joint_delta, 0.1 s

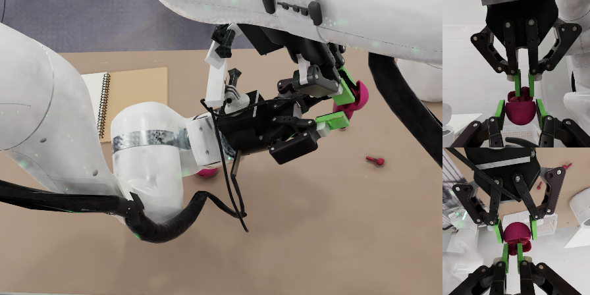R joints 50 15 0 -76 -18 64 -30, 394 -77 291, -9 -53 -84, 98 -21 3, 16. L joints -33 16 4 -132 -125 76 151, 402 -80 258, -9 -87 48, -99 10 0, 49. Camera -12 18 694, 61 10 -78, 7 -99 -8

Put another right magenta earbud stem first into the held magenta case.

R499492499485503511502485 L500500500501500498500460
